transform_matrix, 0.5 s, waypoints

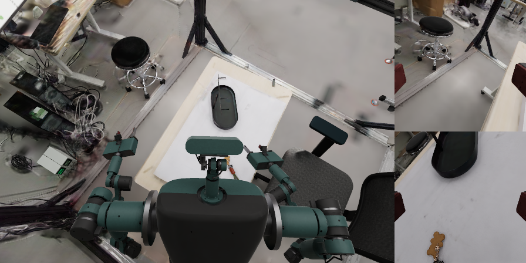R 325 -234 149, 73 37 -58, 16 -91 -37, 86. L 379 420 193, 92 1 -39, 12 -95 27, 86. Camera 49 35 1185, 33 2 -95, 3 -100 -1
right matrix: 0.662 0.165 0.731 0.325 -0.178 -0.913 0.367 -0.234 0.728 -0.373 -0.575 0.149; gripper: 0.086
left matrix: 0.370 0.122 0.921 0.379 0.297 -0.955 0.007 0.420 0.880 0.271 -0.389 0.193; gripper: 0.086

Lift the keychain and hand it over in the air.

right matrix: 0.865 0.342 0.366 0.247 0.164 -0.884 0.438 -0.123 0.474 -0.319 -0.821 0.101
left matrix: 0.372 0.123 0.920 0.378 0.297 -0.955 0.008 0.421 0.880 0.270 -0.392 0.190
